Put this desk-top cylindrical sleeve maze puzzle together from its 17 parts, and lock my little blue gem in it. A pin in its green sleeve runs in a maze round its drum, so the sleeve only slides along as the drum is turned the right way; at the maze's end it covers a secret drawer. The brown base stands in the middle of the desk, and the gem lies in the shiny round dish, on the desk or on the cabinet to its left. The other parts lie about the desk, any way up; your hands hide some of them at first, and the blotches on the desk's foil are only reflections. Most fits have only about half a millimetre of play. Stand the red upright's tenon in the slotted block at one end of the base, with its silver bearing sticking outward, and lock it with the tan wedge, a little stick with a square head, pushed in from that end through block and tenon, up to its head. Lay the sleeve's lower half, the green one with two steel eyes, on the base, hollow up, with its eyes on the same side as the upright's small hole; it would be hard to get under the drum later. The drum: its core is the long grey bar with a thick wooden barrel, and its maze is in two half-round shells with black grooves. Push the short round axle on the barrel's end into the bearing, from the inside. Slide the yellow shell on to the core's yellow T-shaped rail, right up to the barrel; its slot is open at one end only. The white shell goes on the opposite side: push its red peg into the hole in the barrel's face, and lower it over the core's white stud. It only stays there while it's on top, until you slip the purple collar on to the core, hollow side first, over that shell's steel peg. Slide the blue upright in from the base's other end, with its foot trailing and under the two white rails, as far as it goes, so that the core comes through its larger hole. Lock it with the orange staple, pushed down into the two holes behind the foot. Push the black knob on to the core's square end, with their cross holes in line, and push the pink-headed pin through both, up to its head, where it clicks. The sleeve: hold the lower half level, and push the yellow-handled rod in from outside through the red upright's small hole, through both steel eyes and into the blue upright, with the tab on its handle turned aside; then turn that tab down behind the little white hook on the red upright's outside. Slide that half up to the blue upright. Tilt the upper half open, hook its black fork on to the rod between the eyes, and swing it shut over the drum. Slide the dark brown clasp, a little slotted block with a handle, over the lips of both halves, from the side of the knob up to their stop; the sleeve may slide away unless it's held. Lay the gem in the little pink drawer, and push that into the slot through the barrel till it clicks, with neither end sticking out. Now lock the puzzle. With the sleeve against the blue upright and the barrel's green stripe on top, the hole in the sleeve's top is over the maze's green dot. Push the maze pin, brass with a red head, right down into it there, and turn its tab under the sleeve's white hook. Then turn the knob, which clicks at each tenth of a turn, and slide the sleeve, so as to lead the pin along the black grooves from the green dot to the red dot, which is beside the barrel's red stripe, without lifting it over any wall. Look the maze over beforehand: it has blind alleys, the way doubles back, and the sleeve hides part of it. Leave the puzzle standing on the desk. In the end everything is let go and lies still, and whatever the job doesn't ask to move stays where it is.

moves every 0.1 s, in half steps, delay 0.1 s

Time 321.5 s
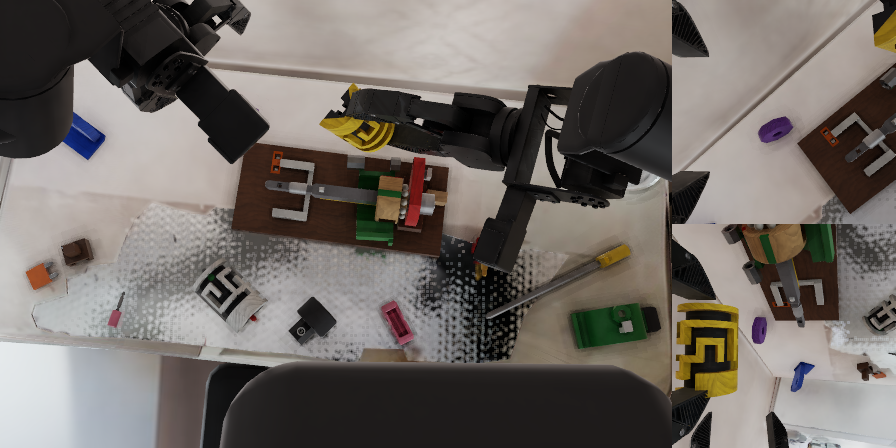C578 R504674316420552530447415505079e587563279 L462675334505594533427527437098e391583270

R502496506
R502498504
R502498506
R502498506
R502498504
R502498504
R502498504
R502498504
R502498504
R502498504
R502498504
R502498504
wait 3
R498498498510486497490
R498500494519474491490
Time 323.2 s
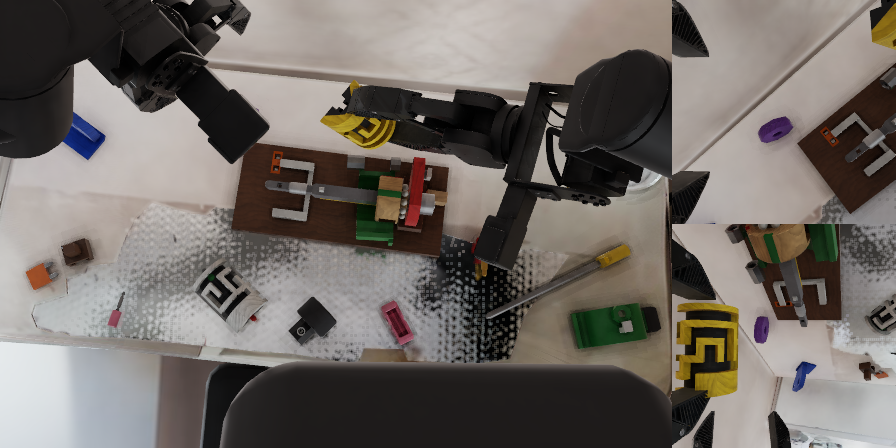C578 R504674317419551529447415503079e587563279 L462675334505594533427527437098e391583270

R500502494523472488490e506502498
R500502494525472490490e518506495
R498498498527476494490
R496500494527476494490
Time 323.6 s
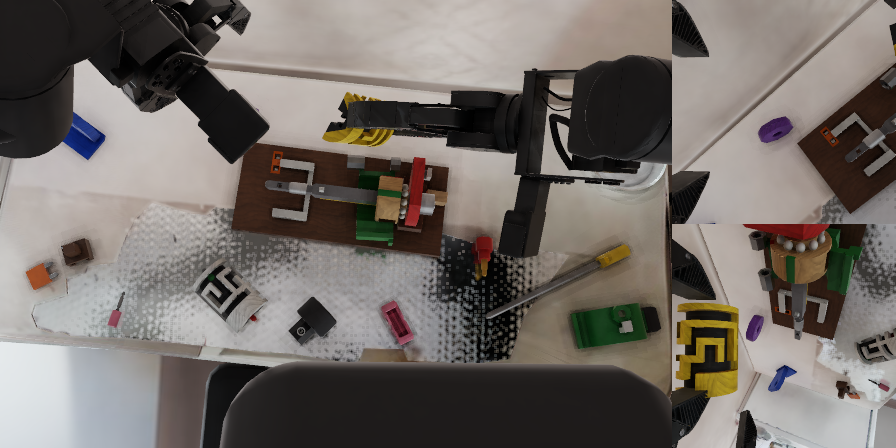C578 R504674316418553522443421477079e587563279 L462675334505594533427527437098e391583270

R499502488529476494490e510510499
R499502490529476494490e520514496
R499502492526478496490
R497502492528476496490
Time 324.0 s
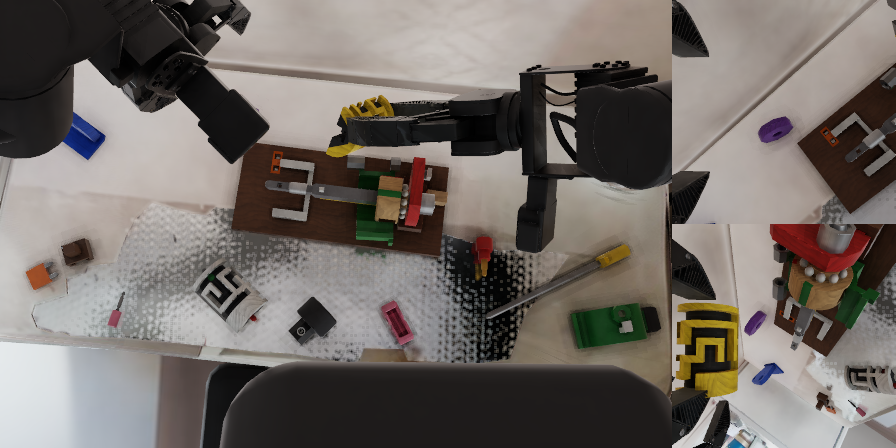C578 R504673314417552518446431451079e588564279 L462675334505594533427527437098e391583270

R501506492529476494490
R501506490529478494490e516514497
R501504490529478494490e525516494
R498500494528478496490
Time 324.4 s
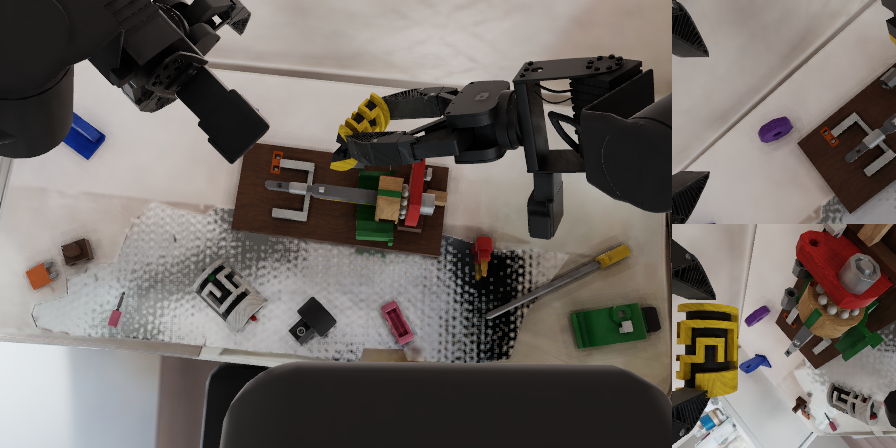C578 R504674313416552514455446429079e588565279 L462675334505594533427527437098e391583270

R496500494529476494490
R499504492529476494490e510510499
R501504492529476494490e518514495
R500500496528478496490
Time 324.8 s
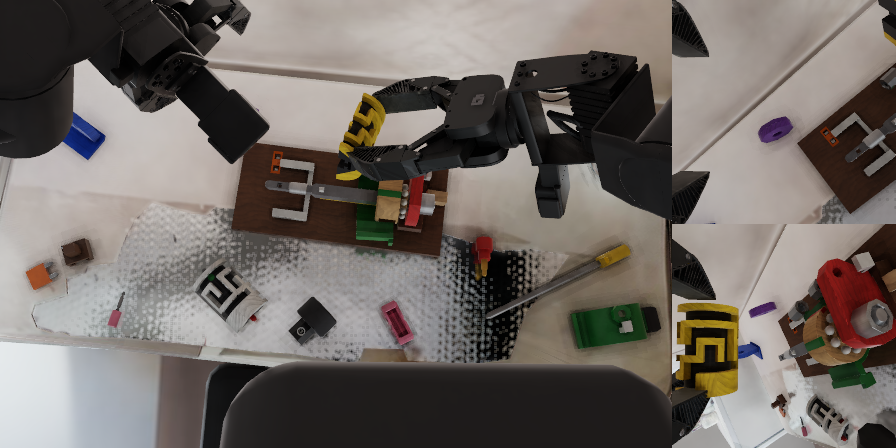C578 R503674311416552510468465412079e590566279 L462675334505594533427527437098e391583270

R496500494528478496490
R499504492529478494490
R499504492529476494490e512508497
R499502492529476494490e519510493
